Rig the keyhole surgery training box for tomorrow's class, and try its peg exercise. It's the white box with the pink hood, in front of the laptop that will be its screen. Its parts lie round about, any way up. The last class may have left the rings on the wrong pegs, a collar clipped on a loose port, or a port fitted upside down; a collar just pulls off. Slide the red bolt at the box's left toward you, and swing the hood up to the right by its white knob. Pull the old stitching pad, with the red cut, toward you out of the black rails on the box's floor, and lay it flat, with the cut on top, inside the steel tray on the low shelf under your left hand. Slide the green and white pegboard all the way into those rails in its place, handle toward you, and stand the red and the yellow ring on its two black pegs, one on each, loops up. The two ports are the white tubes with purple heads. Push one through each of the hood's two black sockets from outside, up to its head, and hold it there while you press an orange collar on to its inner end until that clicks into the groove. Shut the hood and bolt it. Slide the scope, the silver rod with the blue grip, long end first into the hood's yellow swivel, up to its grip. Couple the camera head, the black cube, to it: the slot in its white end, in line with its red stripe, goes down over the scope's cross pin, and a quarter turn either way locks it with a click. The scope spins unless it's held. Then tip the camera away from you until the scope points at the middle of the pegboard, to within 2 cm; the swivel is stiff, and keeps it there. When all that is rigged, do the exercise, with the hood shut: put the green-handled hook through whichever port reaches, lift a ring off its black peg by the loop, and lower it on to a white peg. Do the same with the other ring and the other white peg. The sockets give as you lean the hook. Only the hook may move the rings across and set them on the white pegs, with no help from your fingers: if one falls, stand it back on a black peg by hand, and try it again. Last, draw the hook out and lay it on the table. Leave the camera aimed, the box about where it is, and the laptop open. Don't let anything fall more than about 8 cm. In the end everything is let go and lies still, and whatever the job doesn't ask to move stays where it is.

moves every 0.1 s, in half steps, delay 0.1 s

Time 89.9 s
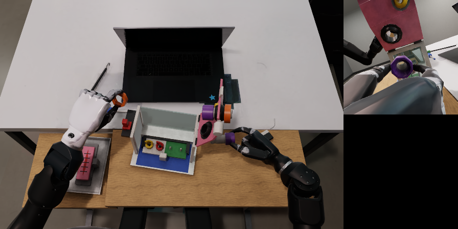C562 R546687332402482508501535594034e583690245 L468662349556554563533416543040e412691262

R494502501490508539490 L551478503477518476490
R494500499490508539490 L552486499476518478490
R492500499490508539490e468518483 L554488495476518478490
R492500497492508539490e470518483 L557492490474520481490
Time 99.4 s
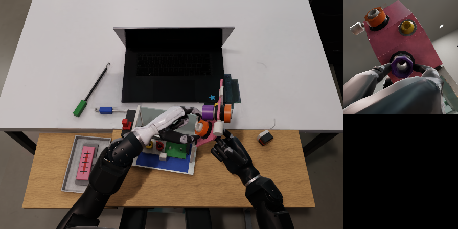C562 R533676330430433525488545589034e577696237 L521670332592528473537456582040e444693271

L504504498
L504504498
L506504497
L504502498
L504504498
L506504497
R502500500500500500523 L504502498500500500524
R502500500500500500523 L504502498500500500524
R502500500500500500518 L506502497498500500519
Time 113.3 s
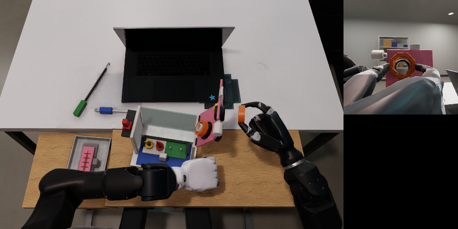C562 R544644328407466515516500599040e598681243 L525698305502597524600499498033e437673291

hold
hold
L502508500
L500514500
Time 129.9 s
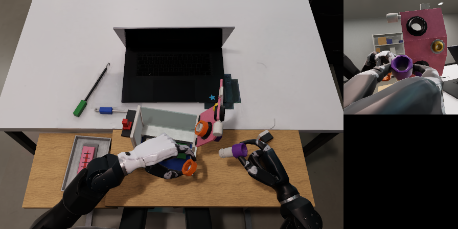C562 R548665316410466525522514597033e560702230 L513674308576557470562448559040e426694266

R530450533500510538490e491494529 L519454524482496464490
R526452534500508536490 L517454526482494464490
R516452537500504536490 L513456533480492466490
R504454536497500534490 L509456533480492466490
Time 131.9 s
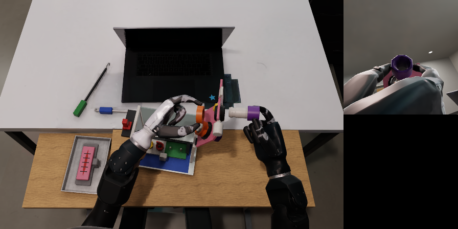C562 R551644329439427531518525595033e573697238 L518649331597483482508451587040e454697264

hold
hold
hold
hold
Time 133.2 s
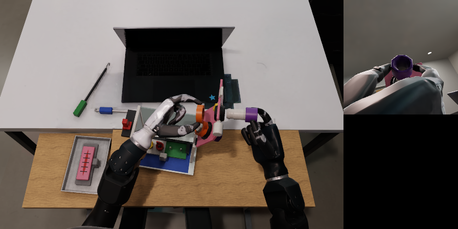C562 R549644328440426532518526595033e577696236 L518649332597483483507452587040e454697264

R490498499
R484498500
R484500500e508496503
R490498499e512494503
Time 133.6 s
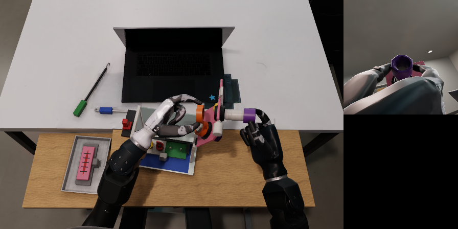C562 R548644328440427531517527595033e578696236 L518649332597483483507452587040e454697264

R496498500
hold
R496498500
R496498500
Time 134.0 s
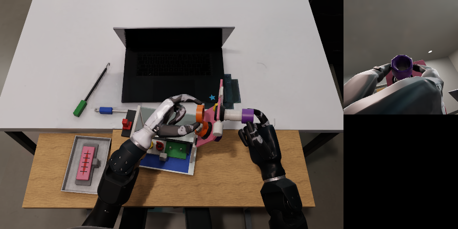C562 R547644328439427531517526595033e579695236 L518649332597483483507452587040e454697264

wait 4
R494500501 L500498502500500498490
R490500503 L500498502500500496490
R482502504
R476504504
R472504505
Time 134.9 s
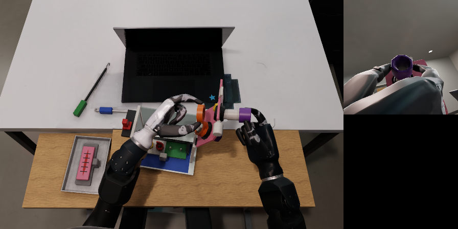C562 R546644328439427531517526595033e578695237 L519649332597482483507452587040e455697264

R474504503
R478504502 Le486498505
R480504502 Le484498506
R480504502
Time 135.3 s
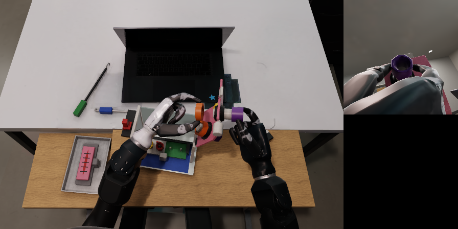C562 R542645329439427531517526595033e575696238 L518649332597480483505452588040e454697264

R480504502e496500504
R482504502e498500504
R488502501
R496500500
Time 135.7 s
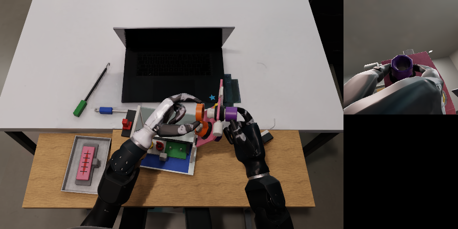C562 R538646329440427531517527595033e574696239 L518649332597480483506452588040e454697264

hold
hold
hold
R498500500 L508498499
L516496498500502498490
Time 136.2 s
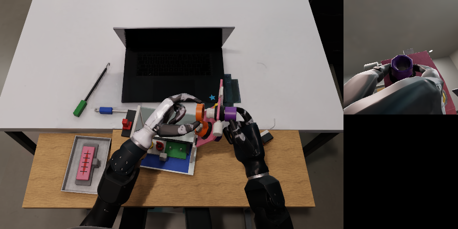C562 R538646329439427531517527595033e574696239 L518649332597480483506452588040e453697265

R498500500 L520496498
L514496499
L512496497
L514498499
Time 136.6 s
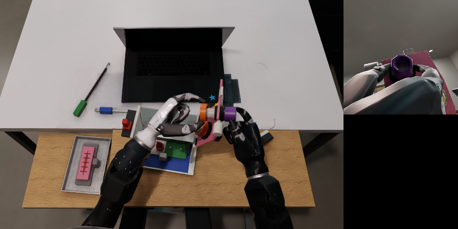C562 R538646329439427531517526595033e574696239 L521648332596479482506452588040e455696265

L518498496
L518496496e499496506
L512496499e495496507
L508498497
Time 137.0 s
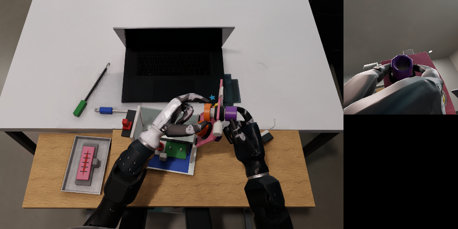C562 R538645329440427531518526595033e574696239 L523648332596479483505452588040e456696265

R496502500 L504498498
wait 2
L504498498
hold
R494500499 L508498497
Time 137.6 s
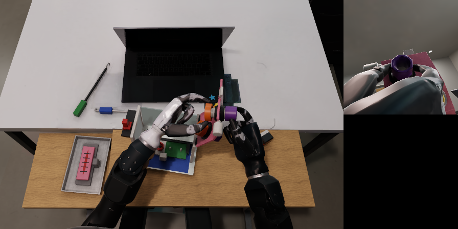C562 R538645329440427531517526595033e574696239 L523648332596480483506452587040e455696266

R494502501 L510498499
R496502500 L514498499
L512498499
L510498499
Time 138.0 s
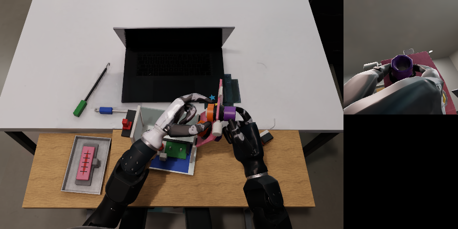C562 R538645329440427531518526595033e573696239 L525648331596479482506452588040e456696266

R496502500 L510496497
R496502500 L508496497
R496502500 L508496497e496498504
R496502500 L508496497
R496502500 L508498495
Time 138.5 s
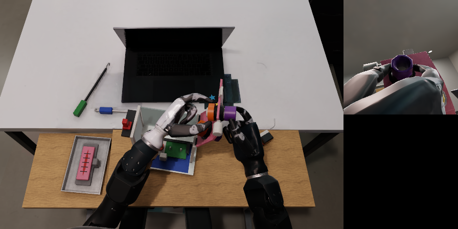C562 R538645330440427532518526595033e573696239 L525648331596479483505452588040e456696266

R496502498 L508496495
R496500498 L508496497
R496502498 L508498497
L508496495
L508498495
L508498497
L508498497
R496502500498498500523 L508498497500502500524
R496502500498498500523 L508498497500502500524
R496502500500500500518 L508498497500502500519
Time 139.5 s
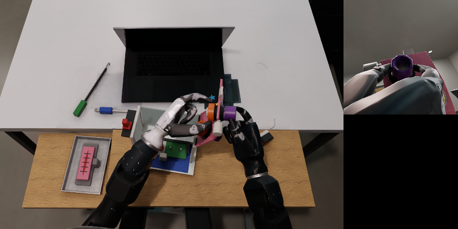C562 R537646329439427531517527595038e573696239 L525648331596480483505452588045e456696266

R514494503502504502505 L502498498500500500505
R518494502
R512496501 L498502502
R506498501 L498502502
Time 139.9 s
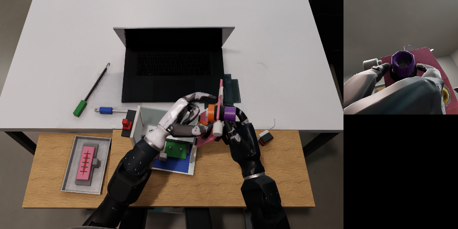C562 R536646329439427531516527595045e573697239 L526647331596480482506452587053e456695267

R521516492 L489522515
R538536482 L483544526
R534550474502502484500 L475542527507488509500
R517554472505504467500 L468528523516478516500
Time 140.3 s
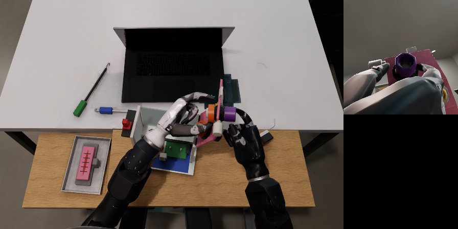C562 R539648327438427528516524596045e575697236 L525651333597480483505451587053e455695267

R507546471508502461500 L469506511524476518500
R501542474508500461500 L474498503524478520500
R502540476506500461500 L479492494526480519496
R500538476506500461500 L483490490526480519500
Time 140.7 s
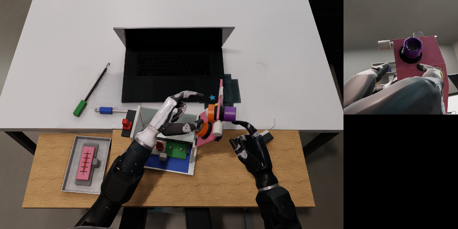C562 R540656322422443525522513597045e583695230 L520653336600494497499439579053e451696266

R498536478508498461500 L485490487526480517500
R496534478508496461500 L486488483528480517500
R496532478508496461500 L488488481528480517500
R498532478510498463500 L490486479528482517500
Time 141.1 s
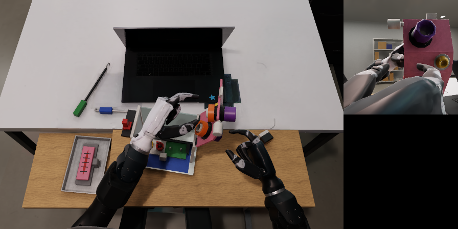C562 R539662318409465521523501597045e590692228 L517650334599506512497424565053e448697265

R496532480510496463500 L492486477528484517494
R496532480508496463500 L493486475528484517494
R496530482510496461500 L497486470528484517495
R496528482510494461500 L501486468528484517500
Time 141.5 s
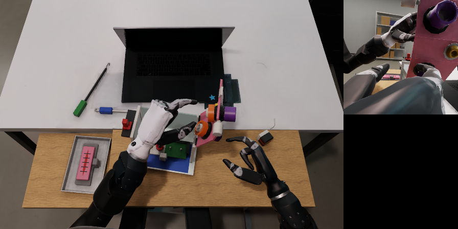C562 R538668315402488518519488597045e596688226 L515647330595514526500413549048e445698264

R496528482510492463500 L505486465530484517500
R496528484510492463500e522484500 L507486465530484517500
R497528488510494463500 L508484463530486517500
R497526490510494463500 L510484463530486515500
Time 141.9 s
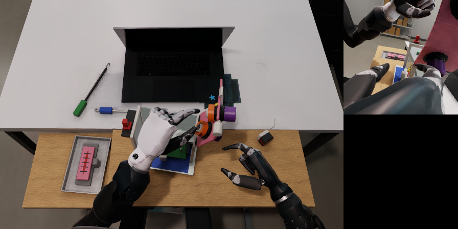C562 R537675311402516513509475597046e601684226 L516644323588519543507404527046e444699262

R499528492510494463500 L514482462532486515500
R501528492510492463500 L518482460531486513500
R502528496510492463500 L524476459533488511500
R502528498512494463500 L530474457533490507500
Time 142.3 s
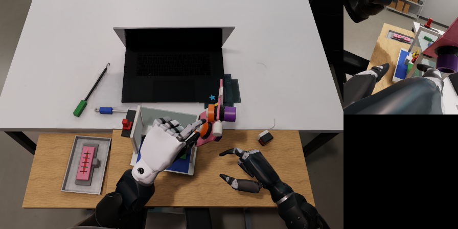C562 R536680310408537511499469595046e604681227 L519641317582517555515401509046e445699262

R504526502512494463500 L521482472519496504500
R504528502510494463500 L509492487
R507528507510496461505
R507526507510496463505
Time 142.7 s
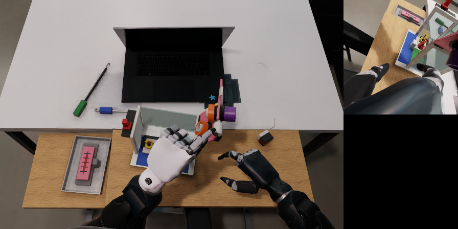C562 R537687310420559512486463592046e607677230 L522638312580512558516401498046e447699261

R507524511510494463500
R510524515510496463500
R512524519512498463500
R512524519512496463500
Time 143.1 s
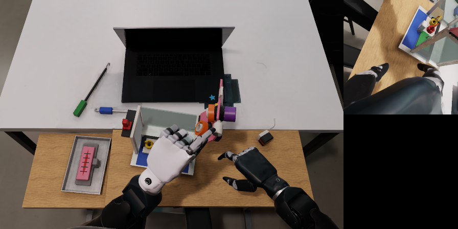C562 R539693312438577515474462589048e608674234 L522638312580512559516401498046e447699261

R512524521510498463500
R515522525510500463500
R513520527510500463500
R513518527510498465500
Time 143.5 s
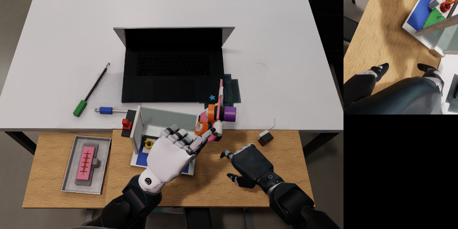C562 R543700316465591521462466586048e608672240 L522638312580512559517401498046e447699261

R515518529510500465500
R517520530508502463500
R515518531508502463500
R515516531510502463500
